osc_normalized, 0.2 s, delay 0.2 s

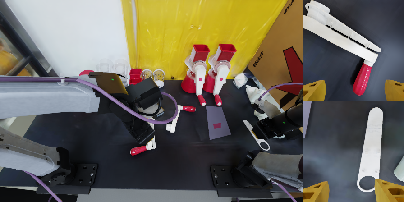R 148 -417 70, 13 5 -99, 34 -94 0, 45. L 129 44 101, 8 -22 -97, -78 -62 8, 56. Camera -82 9 553, 61 1 -79, 1 -100 0

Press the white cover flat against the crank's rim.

[0.000, 0.000, 0.000, 0.000, 0.000, 0.000, 0.06, 0.035, -0.035, -0.001, 0.033, 0.038, 0.214, -0.21]
